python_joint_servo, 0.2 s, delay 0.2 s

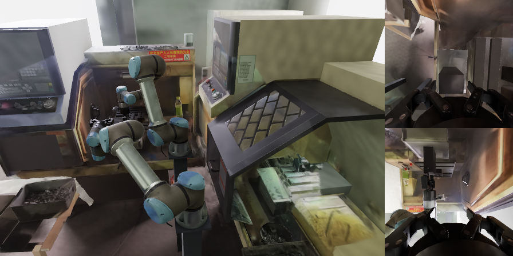R joints 214 -20 57 -218 -125 0, -507 499 515, 1 100 0, -100 1 0, 88. L joints 210 -67 112 -135 -91 121, -386 684 349, 0 1 -100, 0 100 1, 87. Camera -108 -1063 1223, 13 88 -47, 99 -14 0
right.servo_j([3.742, -0.346, 0.991, -3.800, -2.185, 0.007])
right.gripper.move(0.088)
left.servo_j([3.671, -1.162, 1.950, -2.362, -1.582, 2.104])
left.gripper.move(0.087)

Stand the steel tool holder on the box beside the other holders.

left.servo_j([3.672, -1.136, 1.960, -2.395, -1.582, 2.105])
